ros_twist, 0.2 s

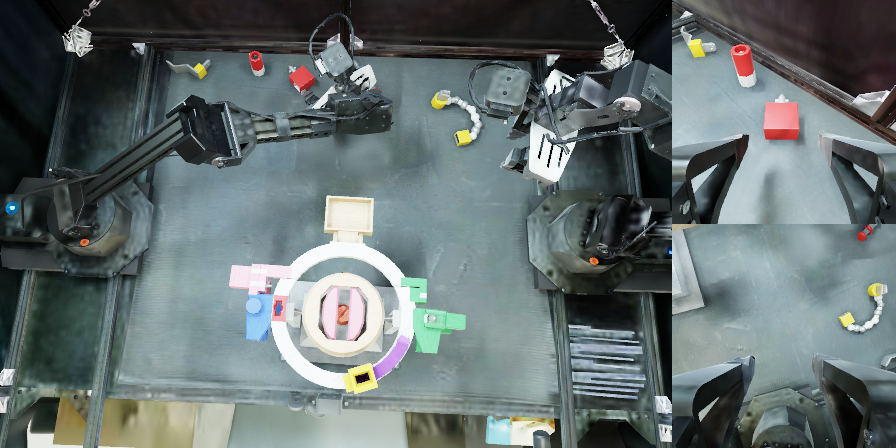R 67 -253 301, 9 31 -95, 96 -28 0, 43. L 314 55 55, 63 58 -52, 68 -74 0, 58. Camera -254 -10 1008, 27 1 -96, 4 -100 0

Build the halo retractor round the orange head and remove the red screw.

right_twist: {linear: {x: 0.000, y: 0.000, z: 0.000}, angular: {x: 0.00, y: 0.00, z: 0.00}}
right_gripper: {position: 0.043}
left_twist: {linear: {x: -0.003, y: -0.002, z: -0.005}, angular: {x: 0.00, y: 0.03, z: -0.03}}
left_gripper: {position: 0.059}
